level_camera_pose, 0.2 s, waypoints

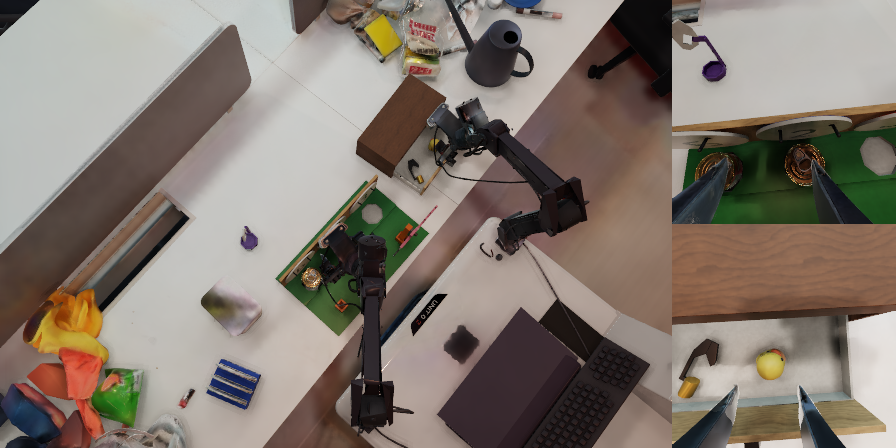R 298 1413 583, -33 90 27, 64 0 77, 48. L -4 1371 275, -49 71 50, 74 4 67, 66. Camera 1498, 0 97 24, 100 0 0
R575853396467590527564500577048 L499843319451571550574504567066

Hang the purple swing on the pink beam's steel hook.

R575853396467590527564500577049 L489835317458572555584508554052
